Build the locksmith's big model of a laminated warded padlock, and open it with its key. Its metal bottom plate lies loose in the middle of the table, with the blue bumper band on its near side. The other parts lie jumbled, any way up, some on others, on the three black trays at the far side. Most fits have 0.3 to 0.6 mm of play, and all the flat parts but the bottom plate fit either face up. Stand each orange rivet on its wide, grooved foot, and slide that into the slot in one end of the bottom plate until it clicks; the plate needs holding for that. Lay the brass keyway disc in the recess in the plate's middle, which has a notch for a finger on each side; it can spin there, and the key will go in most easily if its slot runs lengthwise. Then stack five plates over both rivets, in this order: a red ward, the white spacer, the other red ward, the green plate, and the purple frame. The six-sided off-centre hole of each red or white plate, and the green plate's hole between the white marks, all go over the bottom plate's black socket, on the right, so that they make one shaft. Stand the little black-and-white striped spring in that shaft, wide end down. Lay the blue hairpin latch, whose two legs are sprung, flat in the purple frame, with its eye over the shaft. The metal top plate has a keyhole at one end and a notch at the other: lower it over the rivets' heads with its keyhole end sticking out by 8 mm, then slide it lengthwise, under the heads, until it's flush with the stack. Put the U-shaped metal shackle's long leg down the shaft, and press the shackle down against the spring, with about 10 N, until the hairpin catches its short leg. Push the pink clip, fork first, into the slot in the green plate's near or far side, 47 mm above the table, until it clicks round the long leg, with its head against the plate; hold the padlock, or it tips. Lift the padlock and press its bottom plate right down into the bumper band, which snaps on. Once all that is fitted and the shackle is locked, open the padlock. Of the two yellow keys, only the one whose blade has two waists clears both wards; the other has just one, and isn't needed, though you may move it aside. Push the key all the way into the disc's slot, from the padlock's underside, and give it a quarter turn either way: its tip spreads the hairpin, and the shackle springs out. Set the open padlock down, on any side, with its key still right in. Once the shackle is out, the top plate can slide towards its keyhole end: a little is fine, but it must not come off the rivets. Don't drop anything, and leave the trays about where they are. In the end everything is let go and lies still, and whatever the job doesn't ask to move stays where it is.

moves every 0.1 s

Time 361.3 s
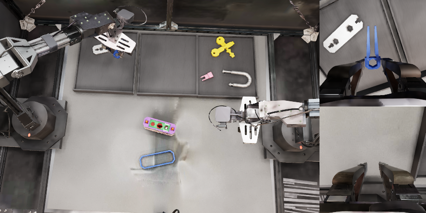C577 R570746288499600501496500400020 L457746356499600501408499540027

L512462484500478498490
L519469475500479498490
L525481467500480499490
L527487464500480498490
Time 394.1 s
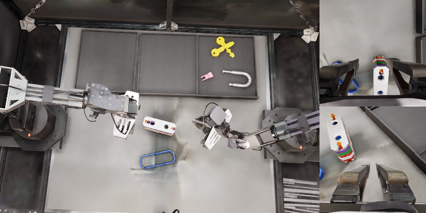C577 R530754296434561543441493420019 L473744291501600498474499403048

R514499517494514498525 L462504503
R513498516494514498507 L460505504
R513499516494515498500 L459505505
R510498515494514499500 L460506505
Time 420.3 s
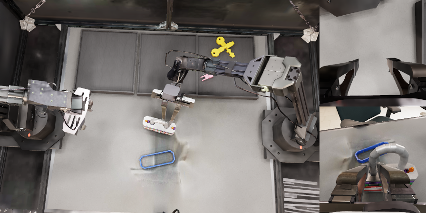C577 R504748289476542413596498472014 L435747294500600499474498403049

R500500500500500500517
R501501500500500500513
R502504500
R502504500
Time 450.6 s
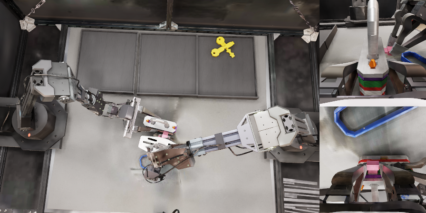C577 R503759280510592537596500474021 L498761292596518477523500597038

R500500491 L498503497
R499502490 L497503496
R497501490 L498502496
R496500491 L498503497
R497500491 L497503497
R499500490 L497503496
R498500490 L498502497
R499499490 L497503497
R499501490 L497503496
R499500490 L497503496
R499499490 L497503497
R498500490 L497503497
R499499491 L498503497
R499499492 L497503497
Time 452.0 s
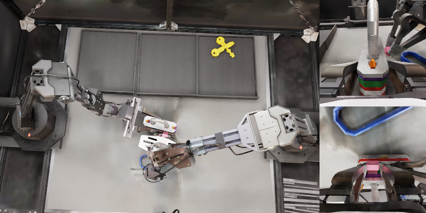C577 R503759281510592537596500474021 L498761292596518477524499597038

R499500492 L498503497
R499499494 L498502498
R499499496 L498503498
L498502497
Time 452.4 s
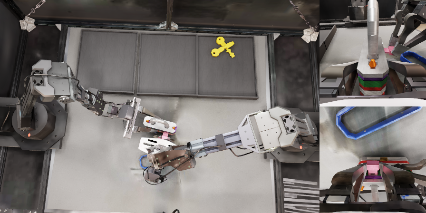C577 R503759279509593537597501475021 L498761292595518477524499597038

L498502498
L498503497
L497503497
L497504497
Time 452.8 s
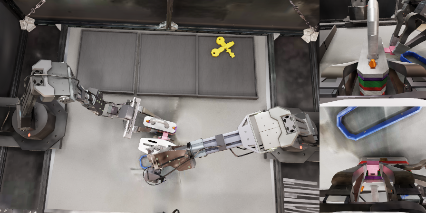C577 R503759278509593536597501475021 L498761292595518477524499597038

L498502497
L498503498
R500501503 L498503498
R501502506 L497503497
R502501510 L498502497
R503501513 L498502497
R504501516 L497503496
R504501519 L496503494
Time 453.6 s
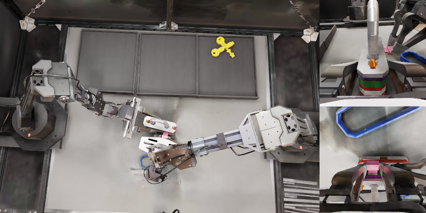C577 R503759280508593536597501476021 L498761292596518477524499597038

R504500519 L496503492
R503501519 L496503491
R503501518 L496502491
R504501519 L496502490
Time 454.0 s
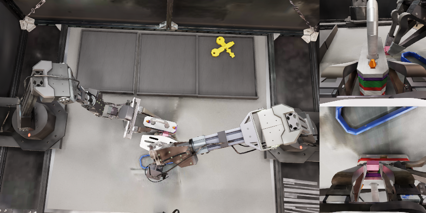C577 R504759281508593536597501477021 L498761292596518478522499597038

R505501521501503500490 L495503488
R504500519 L495503487
R505501516 L495503488500503502490
R504501517 L495503487500503502490
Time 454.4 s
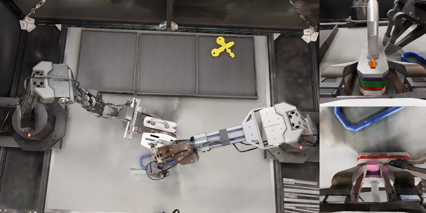C577 R504759283507593536597502477021 L498761292596518479521499598038

R502501516 L495503488500503502490
R502501516501503499490 L495503488500504502490
R502502517501503499490 L495503487500504501490
R502501515 L495502488500504501490
R502501516501503499490 L495502488500504501490
R502501516501503499490 L495503488500503502490
R502501516501503499490 L495503487500504502490
R502501516501503499490 L495503488500504502490
R502501515501503499490 L495503488500504501490
R502501512 L496502490500504501490
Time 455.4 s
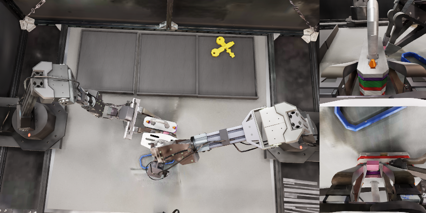C577 R504759283507593535597501477021 L498761292596518479521500598038

R502501509501502500490 L496503493500504502490
R502501507501501500490 L497502495500504501490
R501501505500501500490 L497502498500503501490
R501500503 L498503499500503501490
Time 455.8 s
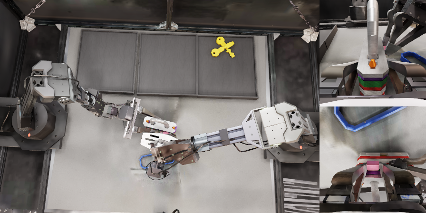C577 R504758283506593535597502477021 L498761292596518478523499597038

R501499503500500500514 L498503498
R502500503501500499514 L498502498
R502500504501500499512 L497504497
R502500504 L497503497
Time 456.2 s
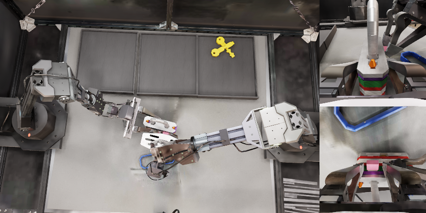C577 R504758283506593535597502478033 L498761292596518477524499597038

R502500505 L497503497
R502500504 L498503497
R502500504 L498503497
R502500503 L498503498
R501500504 L497503497
R500500503 L497503498
R501501502 L497503497
R501501503 L497503497
R501501503 L497503497
R501501503 L497503497
R500500502 L497503497
R501501502 L497503496
R501501503 L497503497
R499495500 L497503497
R499491496 L497503497
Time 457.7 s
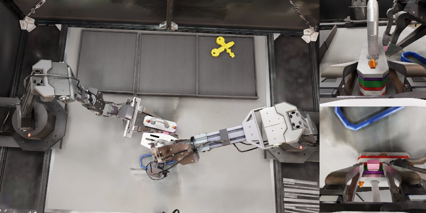C577 R504758283507593536597501477033 L498761292596518477523499597038

R498481492 L497503497
R496473487 L497503496
R495459487498503503500 L497503496
R495449487497505505500 L497503497
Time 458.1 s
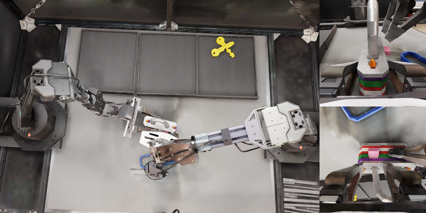C577 R504748283509592537597501474033 L498761292596518477524499597038

R505452488495510508500 L497503497
R513460490494515509500 L497503496
R525476493493518510500 L497503497
R535492495493519508500 L497503497
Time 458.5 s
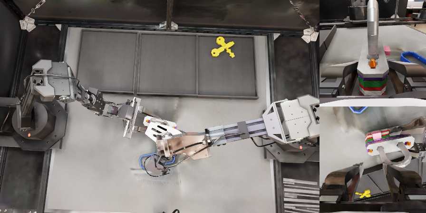C577 R510735283507595531589509455033 L498761292595518477524499597038

R526500493495512506500 L497503497
R527503493495512505500 L498503498
R533504494494515506500 L498503497
R524502494495512505500 L498503497
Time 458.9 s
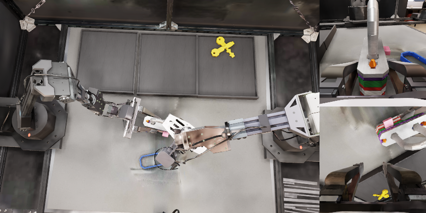C577 R521735284505596527578513439033 L498761292595518476524499597038

R526503495495512505500 L498503497
R533505495494515505500 L498503497
R524504495495512504500 L498502498
R525504495494513504500 L498503498
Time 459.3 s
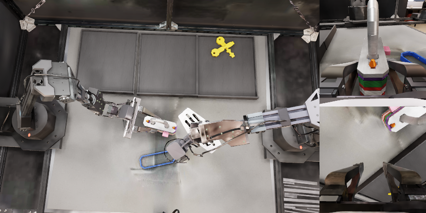C577 R531734286504597522566514427033 L498761292595518476524499597038

R531506495494516504500 L498503498
R525505495495512503500 L498503497
R526505495495513503500 L497503497
R532506496494516503500 L498502498
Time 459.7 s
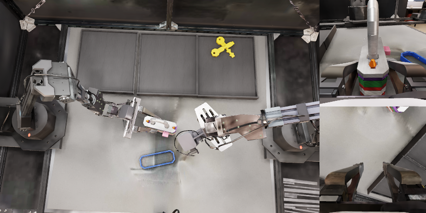C577 R542734287503598517551514415033 L498761292595518476524499597038

R523506495495512503500 L498503498
R525506496495513502500 L498503497
R531507497494516502500 L497503497
R524506496494513502500 L498503497
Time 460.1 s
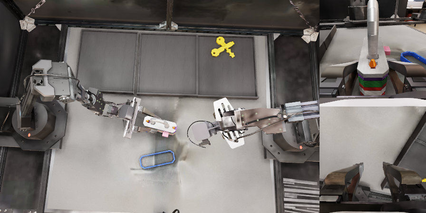C577 R552734288501599513534512407034 L498761292595518476524499597038

R525506497494514502500 L498503498
R531507497494516501500 L498503497
R523506496495513501500 L498503498
R524509496494513500500 L498502498
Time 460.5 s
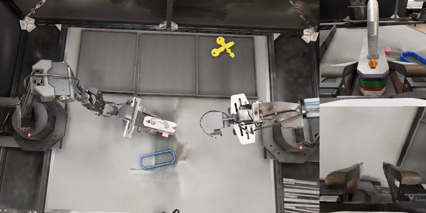C577 R562734289499600508517508402034 L498761292595518476524499597038

R525511496494514500500 L498503497
R523511497495513500500 L498503498
R513516495496509499500 L497503497
R504521494496506499500 L498503497
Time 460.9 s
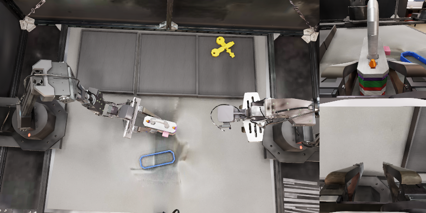C577 R569737290498600504503504400034 L498761292595518476524499597038

R500522493496504499500 L498503497
R499520494497504498500 L497503497
R500518493497503498500 L498503498
R499516493498502498500 L497503497
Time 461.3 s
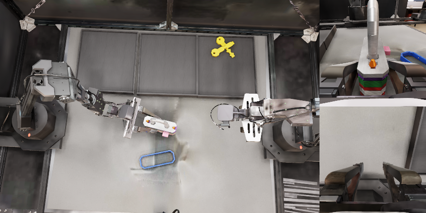C577 R569741290497600503499503400034 L498761292595518476524499597038

R499516494498502498500 L498503498
R500516494497502497500 L498503498
R500516494497502498500 L498503498
R499513494498502498500 L498503498
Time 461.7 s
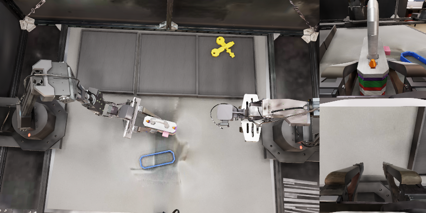C577 R570744290497600502496502400034 L498761292595518476524499597038

R499510493 L497503498
R499508493498500498500 L498503497
R499507493498500498500 L498502498
R499507493498500498500 L498503498
